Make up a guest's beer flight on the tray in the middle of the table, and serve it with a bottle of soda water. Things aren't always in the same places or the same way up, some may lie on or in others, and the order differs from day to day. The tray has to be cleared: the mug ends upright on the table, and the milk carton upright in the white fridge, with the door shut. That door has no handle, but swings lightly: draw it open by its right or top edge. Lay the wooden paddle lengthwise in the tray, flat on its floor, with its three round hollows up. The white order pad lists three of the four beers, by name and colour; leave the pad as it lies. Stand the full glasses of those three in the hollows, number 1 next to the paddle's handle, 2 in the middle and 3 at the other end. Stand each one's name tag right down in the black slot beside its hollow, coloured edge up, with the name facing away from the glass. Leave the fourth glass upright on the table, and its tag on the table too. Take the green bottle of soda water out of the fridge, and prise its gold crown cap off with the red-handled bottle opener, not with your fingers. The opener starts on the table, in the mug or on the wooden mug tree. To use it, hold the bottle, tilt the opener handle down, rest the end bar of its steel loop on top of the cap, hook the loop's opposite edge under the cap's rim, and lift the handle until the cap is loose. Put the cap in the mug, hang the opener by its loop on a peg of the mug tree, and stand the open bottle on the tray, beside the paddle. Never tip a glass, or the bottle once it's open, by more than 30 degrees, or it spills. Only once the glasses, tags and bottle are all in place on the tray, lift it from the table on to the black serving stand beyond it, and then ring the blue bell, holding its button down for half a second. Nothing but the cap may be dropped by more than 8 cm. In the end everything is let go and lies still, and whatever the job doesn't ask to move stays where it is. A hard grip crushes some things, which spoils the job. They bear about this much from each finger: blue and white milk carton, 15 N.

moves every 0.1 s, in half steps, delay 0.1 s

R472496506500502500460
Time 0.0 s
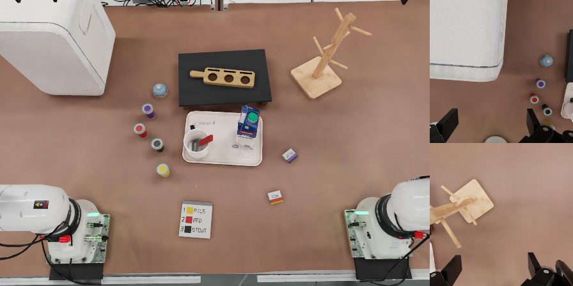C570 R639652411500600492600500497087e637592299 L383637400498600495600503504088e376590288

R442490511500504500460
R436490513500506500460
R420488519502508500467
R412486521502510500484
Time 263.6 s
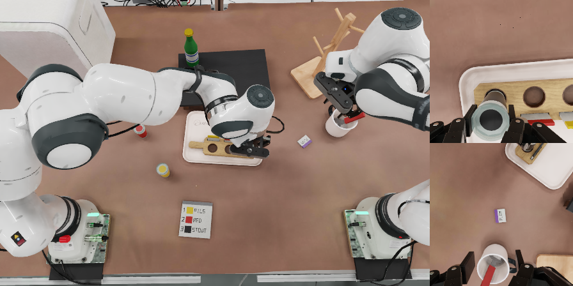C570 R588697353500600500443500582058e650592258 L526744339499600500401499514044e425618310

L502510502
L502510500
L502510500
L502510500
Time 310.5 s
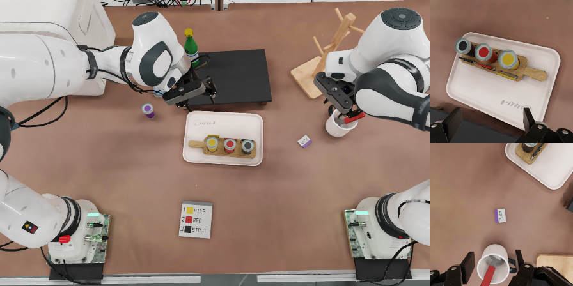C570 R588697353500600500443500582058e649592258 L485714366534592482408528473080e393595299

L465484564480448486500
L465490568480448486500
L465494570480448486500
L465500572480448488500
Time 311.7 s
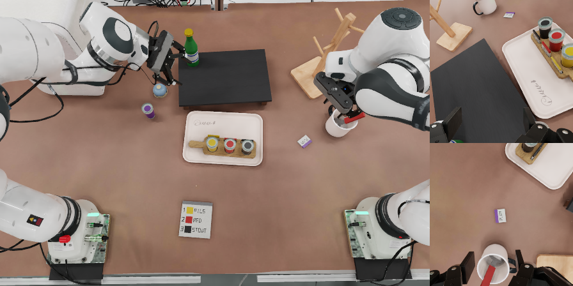C570 R588697353500600500443500582058e649592258 L471709396566575496463528411080e388596305

L473532594480448486500
L471538594480446486500
L471542592478446488500
L471546590478446488500
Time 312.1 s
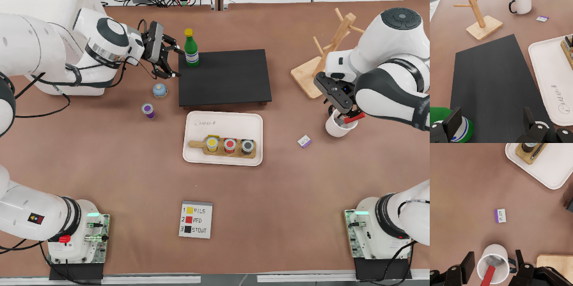C570 R588697353500600500443500582058e649592258 L467711408573568509493520402080e388598310

L471546588478448488500
L477540570484462492500
L477540564486466494500
L479540560488468494500
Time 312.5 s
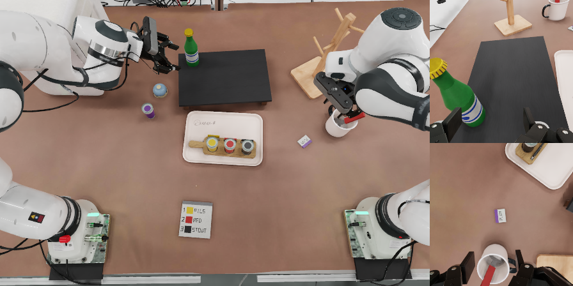C570 R588697353500600500443500582058e649592258 L464715417575564518514511402080e388601314

L479538558488468494500
L484536546490474496500
L484536542490478498500
L484534538490480498500
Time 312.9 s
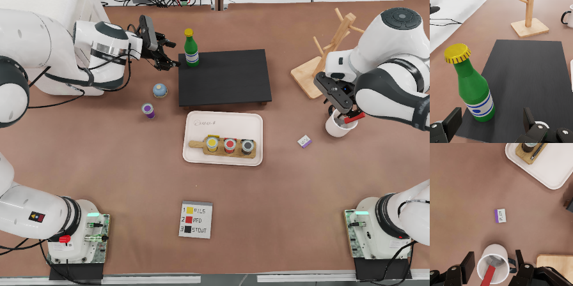C570 R588697353500600500443500582058e649592258 L462717421575562524525507404080e389603317

L484532538492480500500
L484532536492482500500
L486532532494484500500
L488532532494484500500
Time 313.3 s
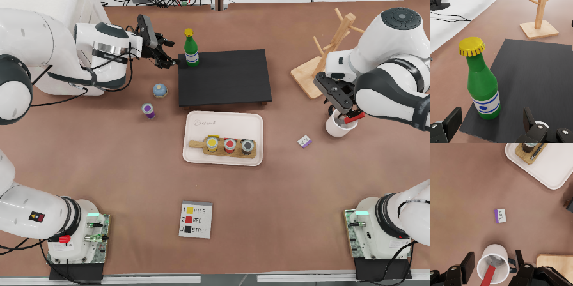C570 R588697353500600500443500582058e649592258 L461718424574561528532503405080e389604319

L486532532494484500500
L488530528494488502500
L490528522496490502500
L490526520496492502500
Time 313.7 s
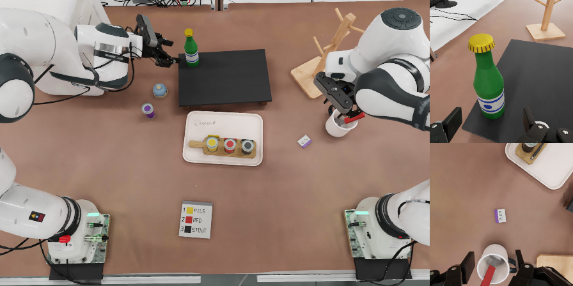C570 R588697353500600500443500582058e649592258 L460719427574560530537501407080e389605320

L490526516496494504500
L490524516498494504500
L490524516498494504500
L494522514498496504500
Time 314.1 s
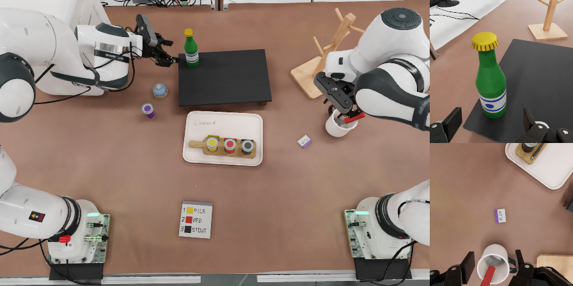C570 R588697353500600500443500582058e649592258 L460720427574560531538501408080e389605320

L498516510
L500510506
hold
hold
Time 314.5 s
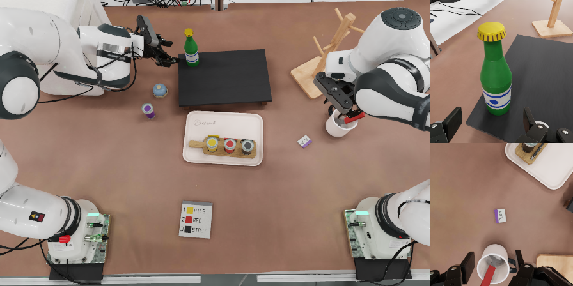C570 R588697353500600500443500582058e649592258 L459723429572561531540500408080e390607322

L500496496
L500496496
L500496496
L498496496
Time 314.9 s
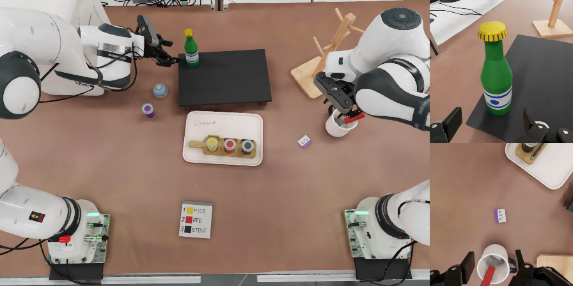C570 R588697353500600500443500582058e649592258 L459723429572562531540500408080e390607322

L498496496
L498496496
L498496496
L498496496
L498496496
L498496496
L498496496
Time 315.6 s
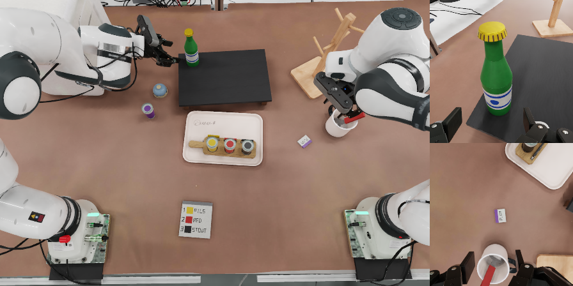C570 R588697353500600500443500582058e649592258 L459722429572562532540500408080e390607322

L498498494
L498500494
L498502494
L498502494
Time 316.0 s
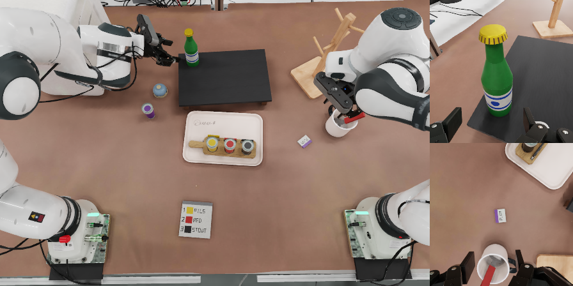C570 R588697353500600500443500582058e649592258 L459722429572562532540500408080e390606322

L498502494
L516508502
L534516510
L552524520
L560530531
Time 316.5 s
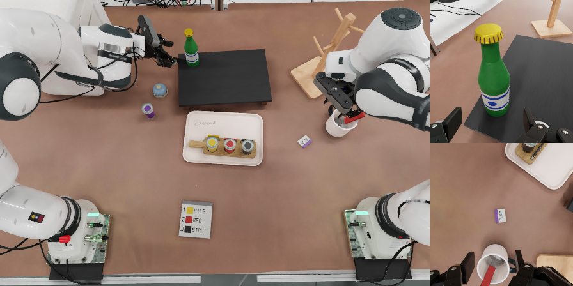C570 R588697353500600500443500582058e649592258 L462722428572562531539500408080e391607322

L552532536
L550536540
L544536542
L542532542
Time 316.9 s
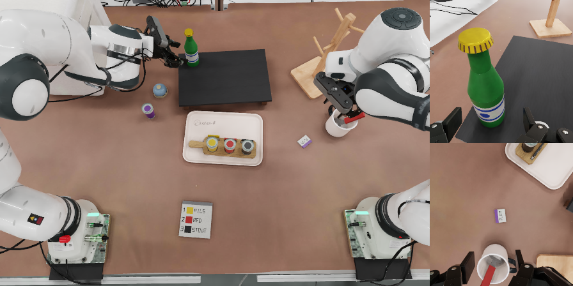C570 R588697353500600500443500582058e649592258 L468725429572563530538500408080e394609324

L536528538
L532526534
L530524532
L530522532
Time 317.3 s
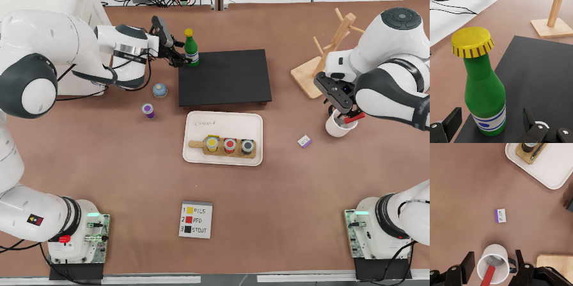C570 R588697353500600500443500582058e649592258 L471726431572563530538500408080e395612326

L530522532
L530522530
L528524530
L524522528
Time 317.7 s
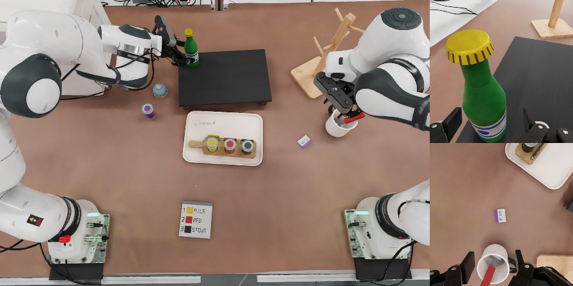C570 R588697353500600500443500582058e649592258 L473727432572562530539500408080e396613327

L518520526
L516518524
L514518522
L514516522
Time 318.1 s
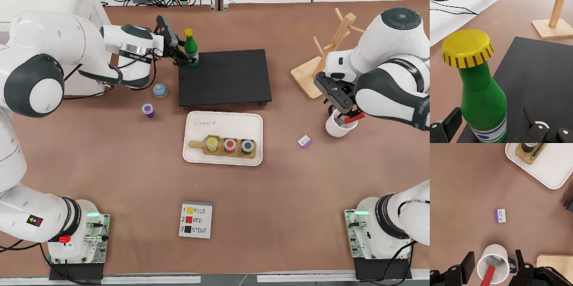C570 R588697353500600500443500582058e649592258 L474728433572562530539500408080e397614328

L512516522
L512516520
L508512516
L504506510
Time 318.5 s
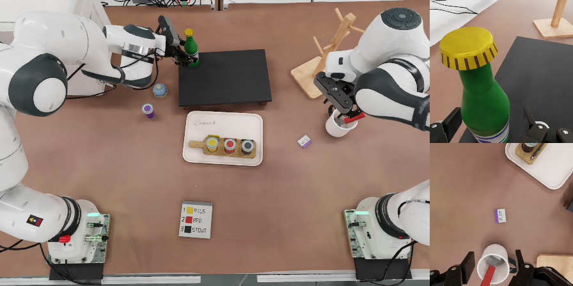C570 R588697353500600500443500582058e649592258 L475729435572562531539501408080e398616330

L500500506
L496494502
L496492498
L496494496
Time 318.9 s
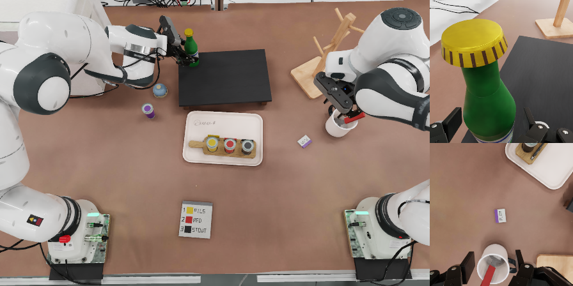C570 R588697353500600500443500582058e649592258 L476731436572562531540500408080e398617331

L498494494
L500494494
L500494494
L498494494
L498496494
L498496494
L498496494
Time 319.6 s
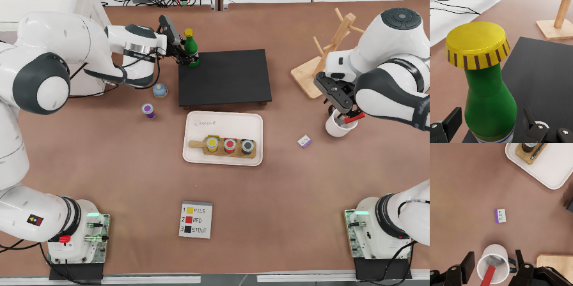C570 R588697353500600500443500582058e649592258 L476730436572562532540500408080e398617331

L496498492
L496500492
L498502494
L498502496
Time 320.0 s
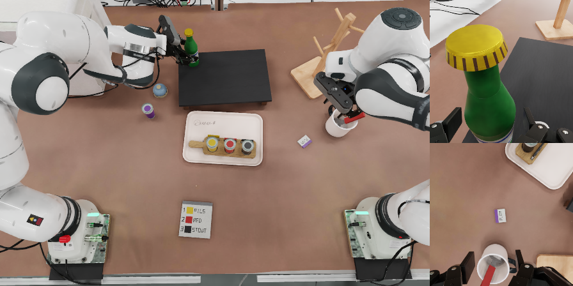C570 R588697353500600500443500582058e649592258 L476730436572562531540500408080e398617331

hold
hold
L500500500500500500460
L500500502500500500460
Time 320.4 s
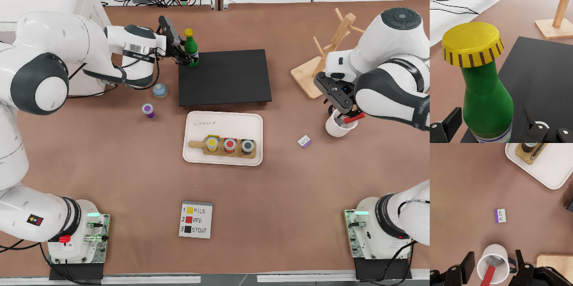C570 R588697353500600500443500582058e649592258 L475730435572562531540500408080e398617331

L500500502500500500460
L500500502500500500460
L500500502500500500460
L500500502500500500460
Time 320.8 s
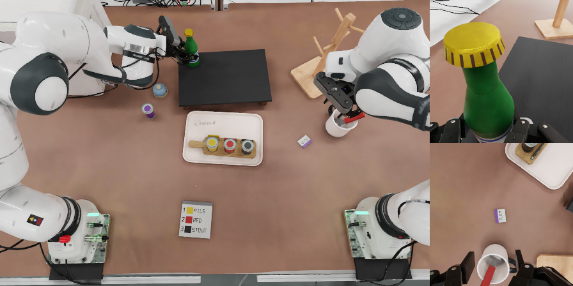C570 R588697353500600500443500582058e649592258 L475730435572562531540500408053e398616331

L500500502500500500460
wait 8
L504476494500502500490
L506452488
L520428456500512500490
L535410424498522500490
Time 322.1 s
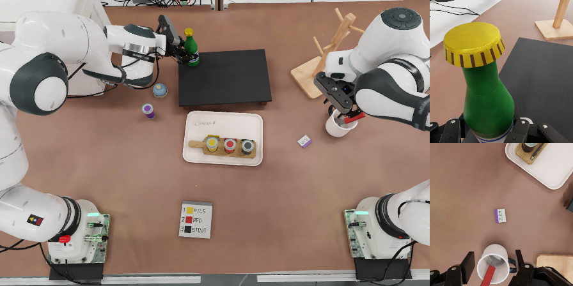C570 R588697353500600500443500582058e649592258 L476728436572562531539501408053e397615329

L541416400498526500490
L541428390496526500490
L535446394496524502490
L535462394496524502490
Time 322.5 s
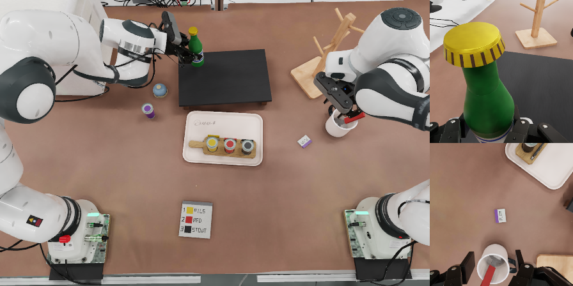C570 R588697353500600500443500582058e649592258 L482717423577561522527501404053e396608322

L537472396498522502490
L537478400498522502490
L539482400500524504490
L539484400500526502490
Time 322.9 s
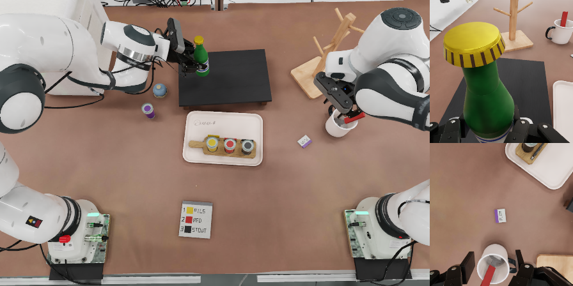C570 R588697353500600500443500582058e649592258 L488714409578561513517499401053e396604316

L537484404502524502490
L537488404502526502490
L537492402502526502490
L537492404502526502490
